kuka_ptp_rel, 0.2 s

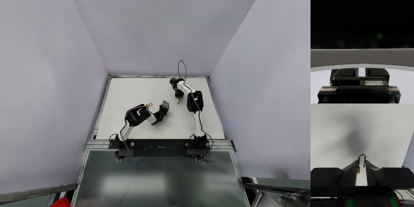R joints 20 137 116 -68 30 35, 441 -219 47, 20 -46 -87, -31 -87 39, 24. L joints -57 124 52 49 -32 -12, 342 -62 18, 87 -36 -32, 38 92 1, 14. Camera -198 40 992, 52 0 -86, 0 -100 1

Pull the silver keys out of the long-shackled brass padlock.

R: PTP_REL {A1 -0.02, A2 -0.09, A3 -0.09, A4 0.04, A5 -0.02, A6 -0.04}
R: GRIP(0.0)
L: GRIP(0.0)
